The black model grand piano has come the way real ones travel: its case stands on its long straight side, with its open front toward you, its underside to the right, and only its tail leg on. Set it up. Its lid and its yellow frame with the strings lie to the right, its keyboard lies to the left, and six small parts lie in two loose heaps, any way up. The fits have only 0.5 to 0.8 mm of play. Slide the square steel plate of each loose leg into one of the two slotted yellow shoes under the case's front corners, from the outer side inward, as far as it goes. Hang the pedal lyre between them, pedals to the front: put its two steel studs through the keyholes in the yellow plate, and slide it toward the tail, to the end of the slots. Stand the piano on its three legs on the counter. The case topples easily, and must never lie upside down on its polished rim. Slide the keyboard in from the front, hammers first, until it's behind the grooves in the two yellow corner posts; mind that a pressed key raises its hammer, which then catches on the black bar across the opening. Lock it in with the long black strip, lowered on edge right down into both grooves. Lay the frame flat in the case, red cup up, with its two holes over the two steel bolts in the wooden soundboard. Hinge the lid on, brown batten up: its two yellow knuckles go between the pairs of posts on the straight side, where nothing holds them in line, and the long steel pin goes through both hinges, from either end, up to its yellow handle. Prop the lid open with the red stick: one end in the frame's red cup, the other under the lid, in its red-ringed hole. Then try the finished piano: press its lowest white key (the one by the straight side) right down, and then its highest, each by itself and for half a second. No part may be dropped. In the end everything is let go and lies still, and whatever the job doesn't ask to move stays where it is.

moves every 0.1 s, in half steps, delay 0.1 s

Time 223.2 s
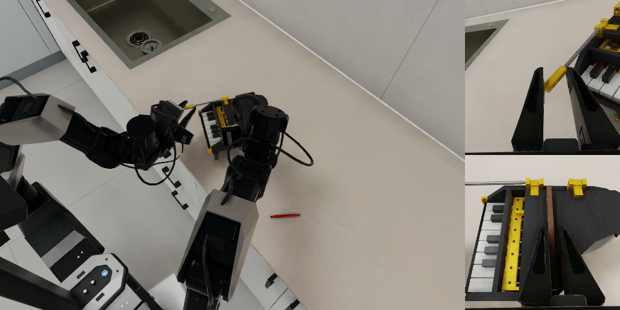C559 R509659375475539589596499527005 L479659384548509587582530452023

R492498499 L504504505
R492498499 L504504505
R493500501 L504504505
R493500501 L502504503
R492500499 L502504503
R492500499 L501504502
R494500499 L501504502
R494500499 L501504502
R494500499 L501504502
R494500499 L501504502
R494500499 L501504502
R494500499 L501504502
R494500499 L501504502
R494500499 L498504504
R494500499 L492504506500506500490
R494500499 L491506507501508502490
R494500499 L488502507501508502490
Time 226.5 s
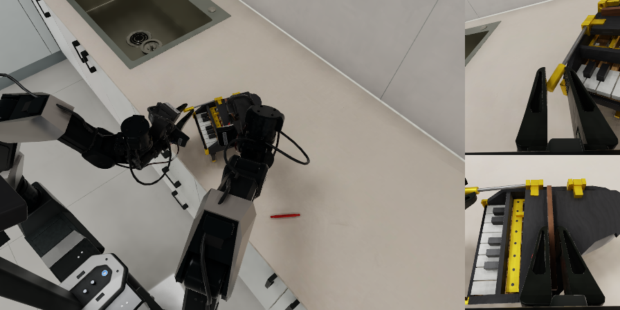C559 R506658375471537588595500531005 L478661384554509584578531446019

R512502499 L493496508
R510502500 L493496508
R509502498 L493496508
R509502498 L495498506
R507502499 L495496506
R507502499 L495498506
R507502499 L495496506
R507502499 L496496508
R504502499 L496496508
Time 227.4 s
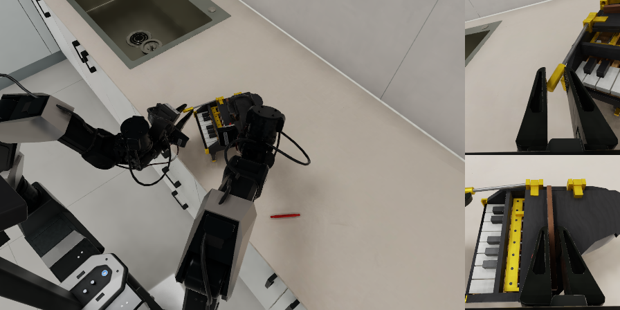C559 R508659375473538589596499529005 L477661385552509585579532448018

L502496503
R482496503 L516502478498510501493
R484496502 L514506476500510503493
R487498503 L509506485500506503493
R490498503 L505504494
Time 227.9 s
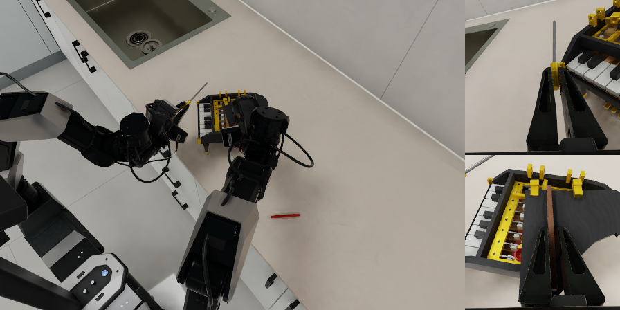C559 R509659375475538589596499528005 L476660386551508586580531450008

R494498502 L502502496
hold
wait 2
R498492501 L497502510496504498493
R498486501 L493502518493508498493
R499482498 L477502536486514495493
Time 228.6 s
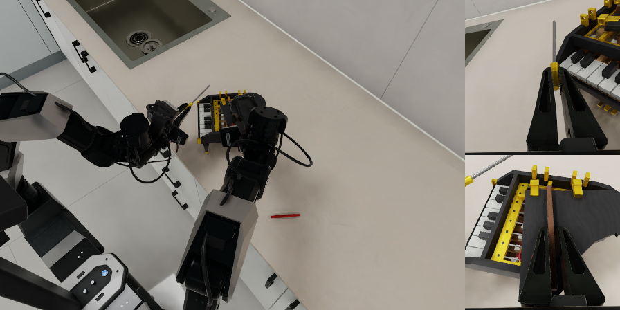C559 R508659375473538588596500529005 L477661386555510583578530445008

R500476500 L465506547479518496493
R496476505502510499496 L457518546478514497493
R493478511502518499496 L457530539478512497493
R484484515502522499496 L460550526480512497493
R482486516502526499496 L462560522482508499493
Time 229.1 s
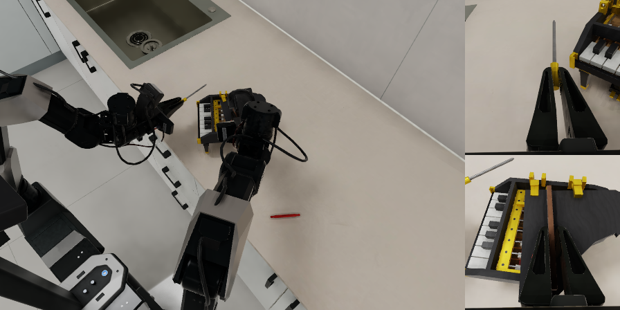C559 R507656377483540590598501518005 L470666394568521570569514429007

R484490512502518499496 L462562517482508499493
R489492506502510499496 L465556514483506501493
R496490501503506498496 L471540512488502501493
R500490500 L479530506492502499493
R502490499 L482528503492502499494
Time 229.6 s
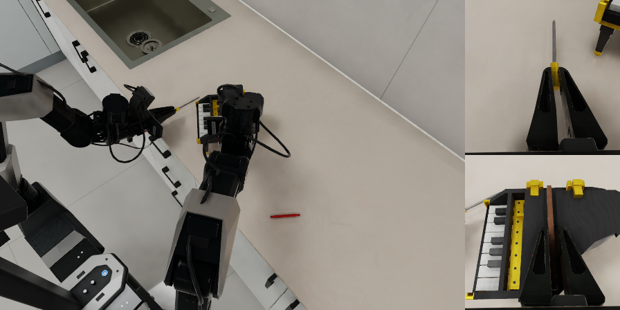C559 R504656379492541591600501508005 L464677395573529562564504423007

R502490499 L482530506493502501493
R502490499 L484526505493500501494
R502492499 L486518505
R503496500 L492516503
L495516504
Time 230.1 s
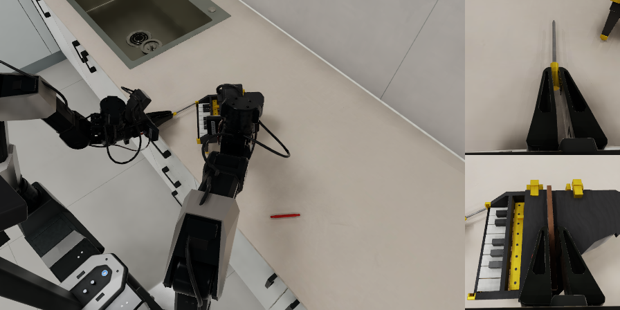C559 R505655378492540592600500508005 L461682396573531560563500423007

L497520502
L498518504
L498514504
L495512504
L495506504
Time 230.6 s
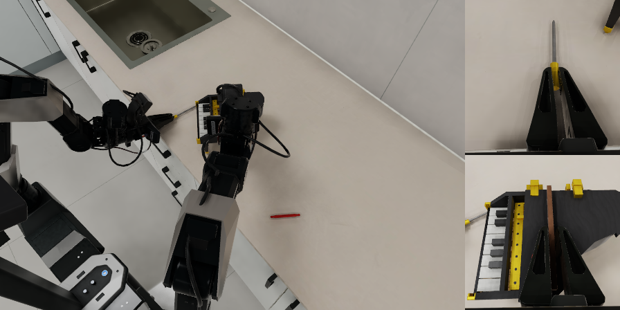C559 R505655378492540592600500508005 L462685396573532560563500423007

L495504504
L497502502
L497502502
L497502502
L497502502
L498502504
hold
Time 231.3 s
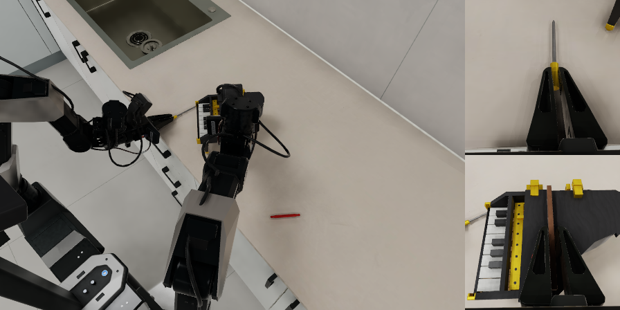C559 R505655378492540592600500508005 L461686396573532560563500423007

hold
hold
L500500500500502500516
L500500500500502500516
L500500500500500500512
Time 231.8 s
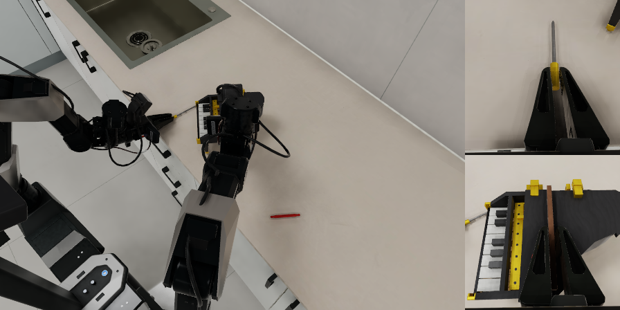C559 R505655378492540592600500508005 L461686396573532560563500423020

hold
hold
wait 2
L495498496
L491494492
L489492489
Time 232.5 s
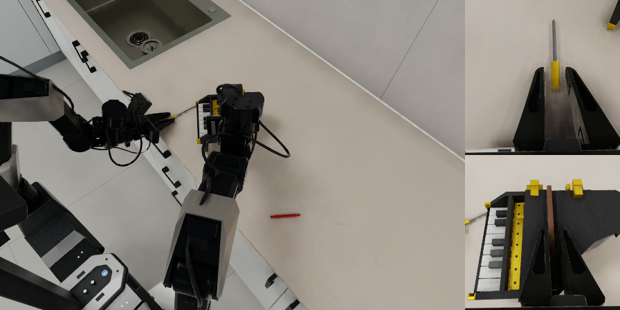C559 R505655378492540592600500508005 L460686396573533560563500423021

L490488487
L489490489
L490494490
L495496494
L499496496
